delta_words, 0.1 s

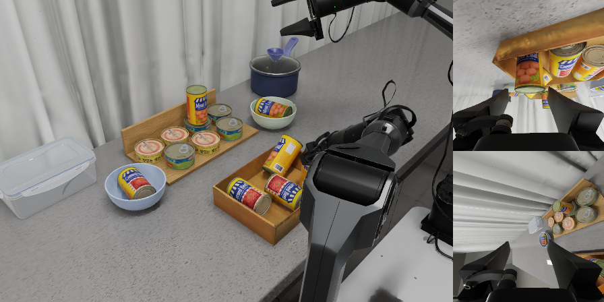R 118 272 913, -94 35 3, 34 92 20, 68. L 202 514 736, -35 70 62, -88 -1 -48, 68. Camera 623, 0 57 82, 100 0 0

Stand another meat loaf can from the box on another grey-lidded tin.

R right 0 tipaway 0 open 1 L left 3 down 11 away 3 ccw 1 open 1
